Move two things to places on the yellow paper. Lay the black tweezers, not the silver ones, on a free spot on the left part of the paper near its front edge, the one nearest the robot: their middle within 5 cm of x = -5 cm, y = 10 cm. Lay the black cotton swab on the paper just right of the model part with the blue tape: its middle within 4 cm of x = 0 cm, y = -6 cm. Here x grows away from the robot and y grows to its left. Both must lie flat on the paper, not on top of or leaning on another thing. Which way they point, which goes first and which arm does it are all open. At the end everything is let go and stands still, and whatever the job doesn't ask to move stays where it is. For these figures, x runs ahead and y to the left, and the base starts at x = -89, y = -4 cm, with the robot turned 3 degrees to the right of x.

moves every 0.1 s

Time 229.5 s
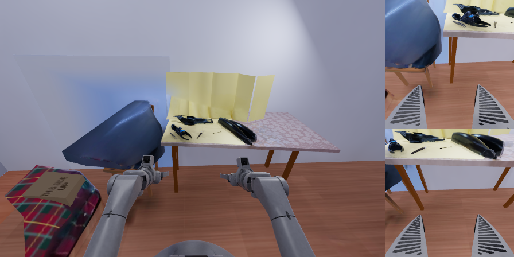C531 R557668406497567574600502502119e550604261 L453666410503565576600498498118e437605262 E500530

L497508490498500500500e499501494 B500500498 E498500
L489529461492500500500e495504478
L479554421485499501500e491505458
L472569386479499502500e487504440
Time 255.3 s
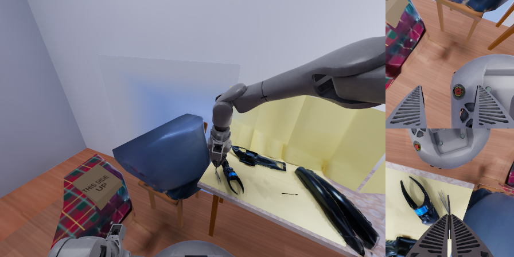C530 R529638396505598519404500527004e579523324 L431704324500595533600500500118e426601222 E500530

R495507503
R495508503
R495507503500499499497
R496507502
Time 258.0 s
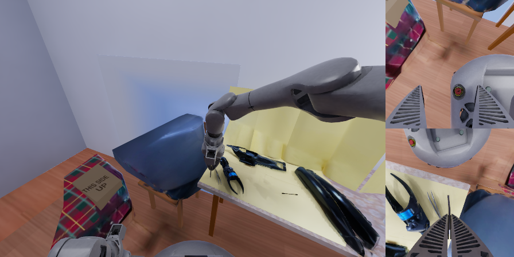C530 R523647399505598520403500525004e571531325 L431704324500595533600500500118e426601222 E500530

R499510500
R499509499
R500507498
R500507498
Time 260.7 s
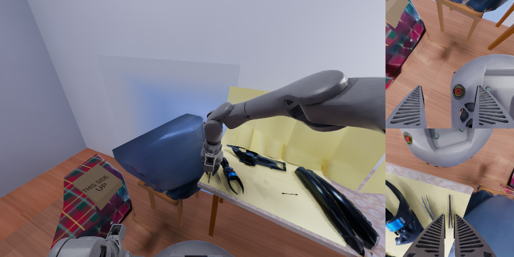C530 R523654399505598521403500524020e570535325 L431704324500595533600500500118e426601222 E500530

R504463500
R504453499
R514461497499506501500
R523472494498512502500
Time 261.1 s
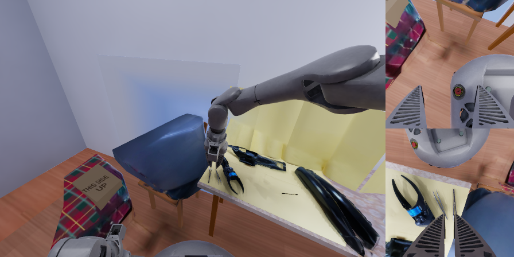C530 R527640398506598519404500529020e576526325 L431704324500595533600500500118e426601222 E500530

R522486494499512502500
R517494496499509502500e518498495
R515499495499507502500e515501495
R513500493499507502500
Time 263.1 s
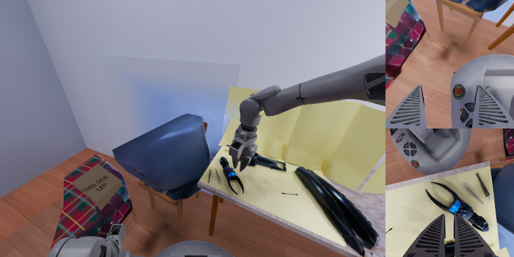C530 R555637390505599512428495569020e598522315 L431704324500595533600500500118e426601222 E500530

R514500494498507501500
R514500494499507501500
R514500493499507502500
R511499494499506502500
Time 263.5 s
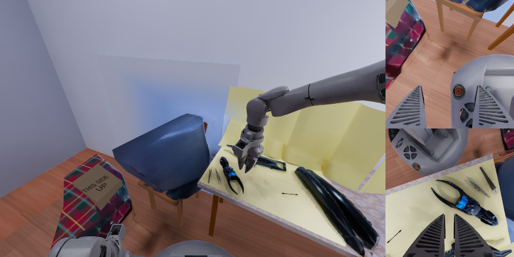C530 R561637387504599510435495576020e602522312 L431704324500595533600500500118e426601222 E500530

R511500495499506501500e505495496
R512500495499507501500e505495496
R511497497499507502500
R512498496499507502500
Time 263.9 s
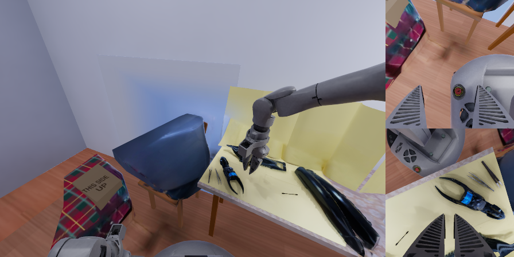C530 R566637386503600509442495581020e604521310 L431704324500595533600500500118e426601222 E500530

R514500495499507501500
R511500495499506501500
R511500494498506501500
R512500494498507502500
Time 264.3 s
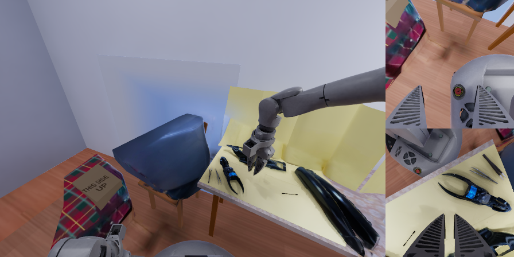C530 R570637384503600507449495586020e607521308 L431704324500595533600500500118e426601222 E500530

R514499495499507502500
R515499495499507501500
R514499494498507501500
R511500494498506501500
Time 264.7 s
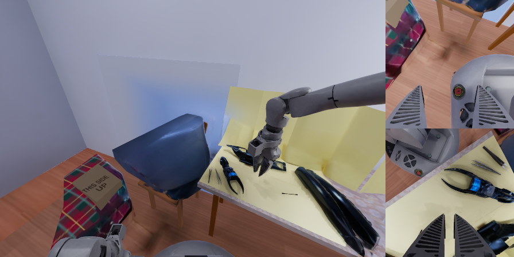C530 R576637382502600506457496590020e610521305 L431704324500595533600500500118e426601222 E500530

R512500496499506502500
R513499495499507502500
R514499495499508501500
R514499494499507501500
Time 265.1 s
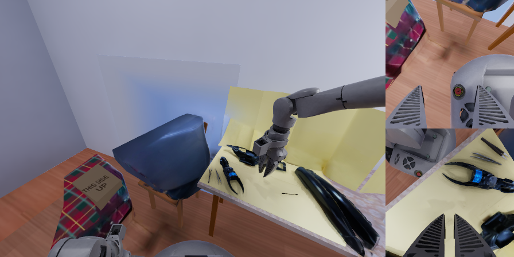C530 R581637381501600505465495594020e612522303 L431704324500595533600500500118e426601222 E500530

R513500493498507502500
R510500494498506502500
R512500496499506501500
R513500495499507501500e504496495
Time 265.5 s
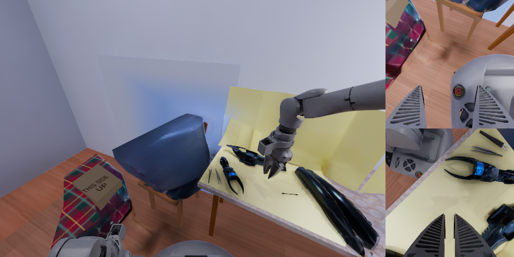C530 R586637379500600503473497596020e614522300 L431704324500595533600500500118e426601222 E500530

R514499494499508502500e504496495
R513496499500507502500
R514497498499507502500
R511499497499506501500
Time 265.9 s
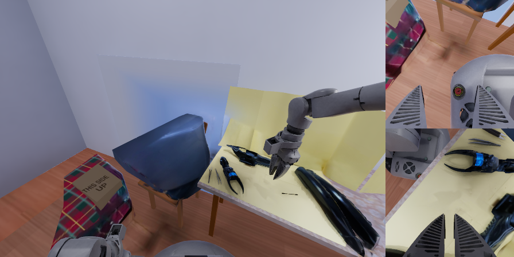C530 R592637377498600503482497598020e616522298 L431704324500595533600500500118e426601222 E500530

R511500495499506501500
R512500495499507502500
R513500494499507502500
R514499495498507501500
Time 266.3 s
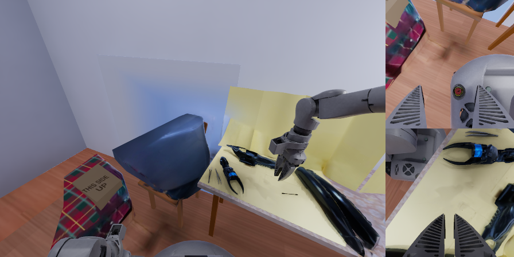C530 R597637376497600502490498599020e618522296 L431704324500595533600500500118e426601222 E500530

R514499495498508501500
R511499496499506501500
R511502495499506502500
R512503495499508502500
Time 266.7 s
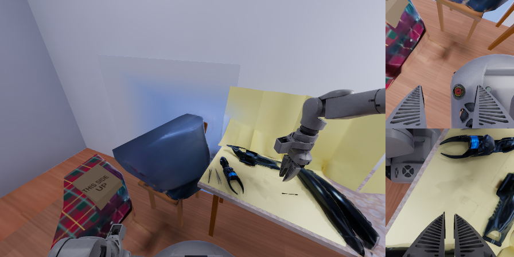C530 R602637375496600502499498600020e619523294 L431704324500595533600500500118e426601222 E500530

R513504494498509502500
R513505493498508502500
R511506493498507502500
R507508494499505501500
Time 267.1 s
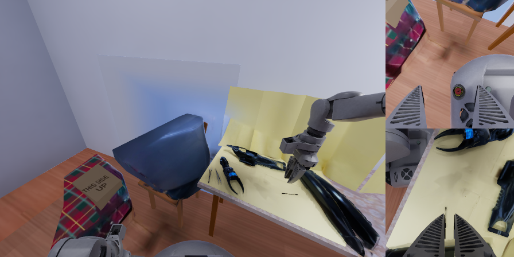C530 R607638373494600501509500600020e620524292 L431704324500595533600500500118e426601222 E500530

R505510495e499499501
R503510496e499499502
R500504502
R500505502
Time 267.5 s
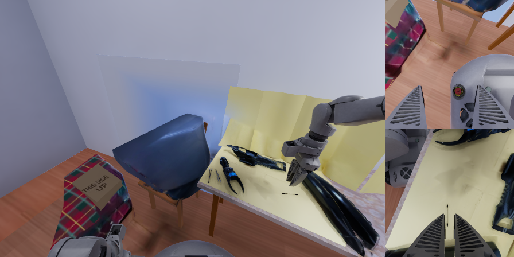C530 R609642372495600501510500599020e620524292 L431704324500595533600500500118e426601222 E500530

R500507499
R499507498
R499506499
R500506499
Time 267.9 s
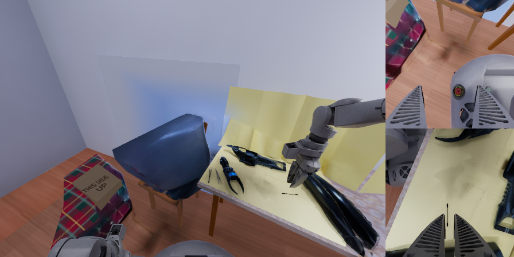C530 R610644372495600501510500599020e620525292 L431704324500595533600500500118e426601222 E500530

R499506499
R499505499
R499505499
R499505499
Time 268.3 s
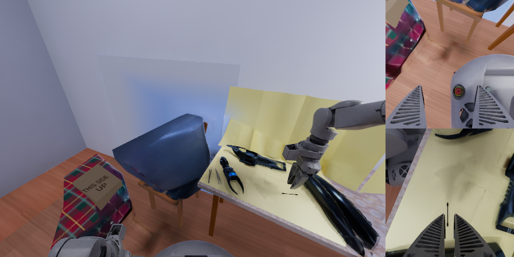C530 R611645371495600501510500599020e620526292 L431704324500595533600500500118e426601222 E500530

R499506499
R499506499
R499505499
R499505500
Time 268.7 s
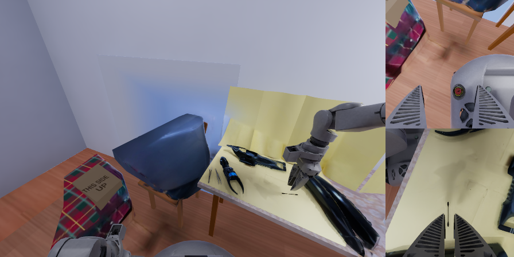C530 R612647371495600500510500599020e620527292 L431704324500595533600500500118e426601222 E500530

R499505500
R497503500
R496501500
R496500501
R496500501
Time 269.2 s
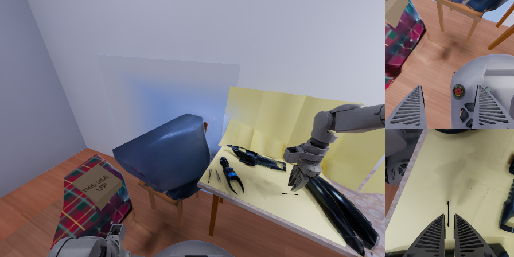C530 R612648371495600500510500599020e620527292 L431704324500595533600500500118e426601222 E500530

R496501501
R498501500
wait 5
R500502499
R501504499
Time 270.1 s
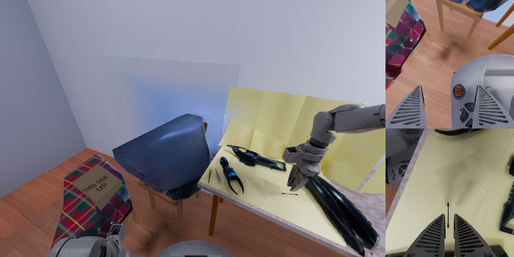C530 R611649371494600500510500599020e620528293 L431704324500595533600500500118e426601222 E500530

R501505499
R501504499
R501503500
R501504500499500501500
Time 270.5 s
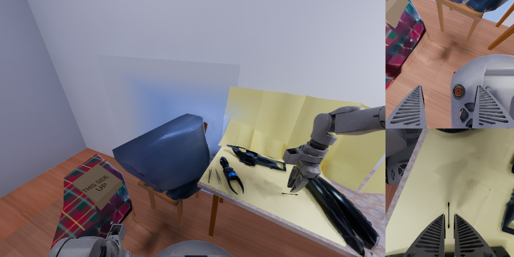C530 R612650371493600500510500599020e620528293 L431704324500595533600500500118e426601222 E500530

R501505500
R501505497
R500504497
R501504498
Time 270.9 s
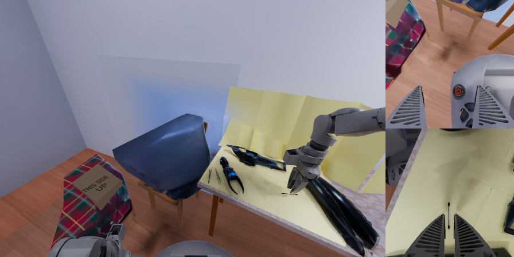C530 R612652370493600500510501599020e619530293 L431704324500595533600500500118e426601222 E500530

R501505499
R501504500
R500504500
R500504500
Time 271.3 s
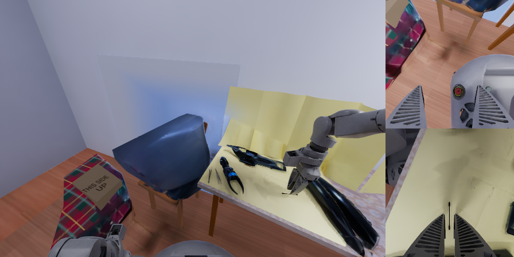C530 R612653370493600499510501599020e619530294 L431704324500595533600500500118e426601222 E500530

R500505500
R500504500
R500504500
R500504500
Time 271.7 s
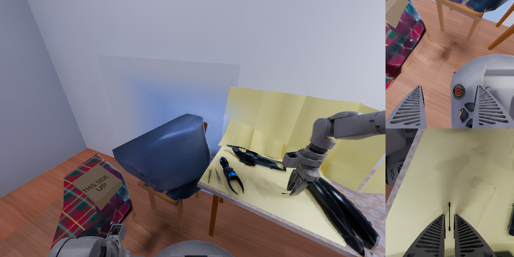C530 R613655370493600499510501599020e619531294 L431704324500595533600500500118e426601222 E500530

R500504500
R500504500
R500504501
R500503500
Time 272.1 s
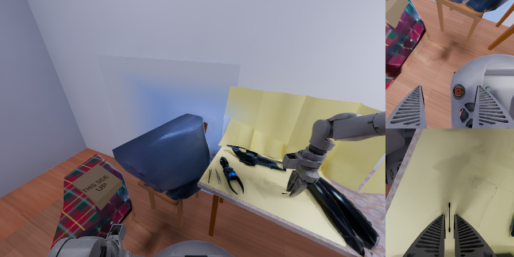C530 R613656370493600499510501599020e619532294 L431704324500595533600500500118e426601222 E500530

R500503500
R500503500
R500503500
R500503500
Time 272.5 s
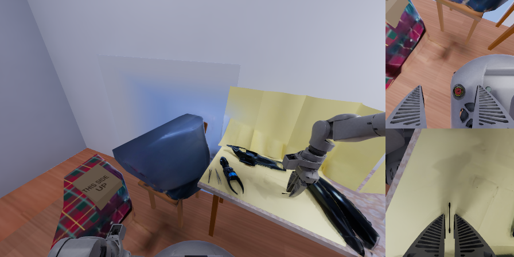C530 R613657370493600499510501599020e619532294 L431704324500595533600500500118e426601222 E500530

R500500500
hold
R500499500
R500498499
hold
R502500500
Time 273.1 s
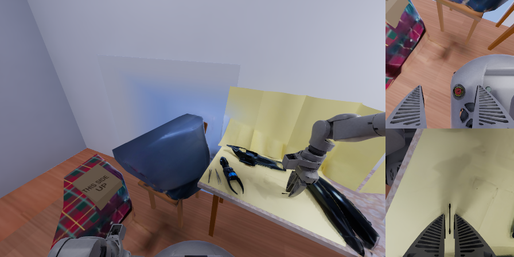C530 R612657370492600500510501599020e619532294 L431704324500595533600500500118e426601222 E500530

R502501500
R502501500
R502502499
R503502499
R503502499
R502501499
hold
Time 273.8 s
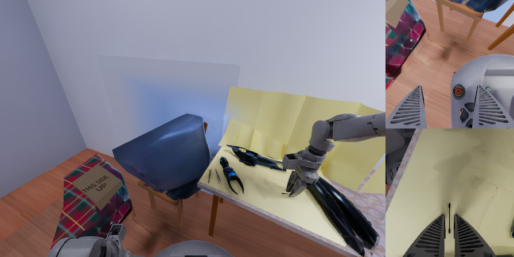C530 R612657370493600500510501599020e619532294 L431704324500595533600500500118e426601222 E500530

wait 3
R500502500
R500503500
R500502500
hold
R500503500500500500480
R500503500500500500480
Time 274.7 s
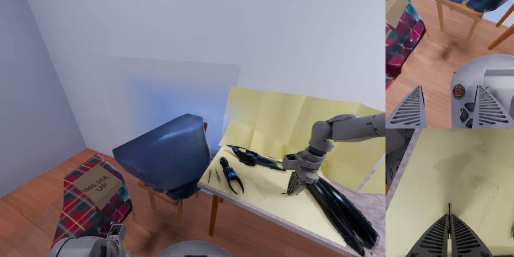C530 R612657370493600500510501599003e619532294 L431704324500595533600500500118e426601222 E500530

R500500500
hold
R500498500
hold
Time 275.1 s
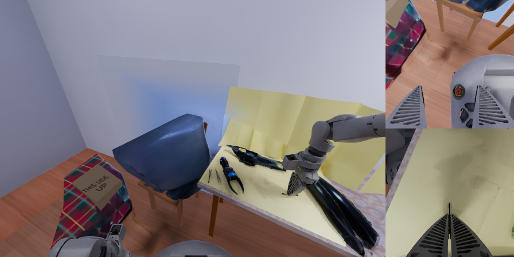C530 R612657369493600499510501599002e619532294 L431704324500595533600500500118e426601222 E500530

hold
R501499502
R501499502
hold
hold
hold
R499500501
R499501500
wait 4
R499497500
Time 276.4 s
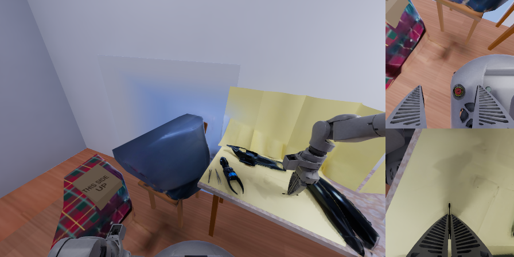C530 R613657370493600500510501599002e619532294 L431704324500595533600500500118e426601222 E500530

R500493500
R500480500
R501471499
R502459501
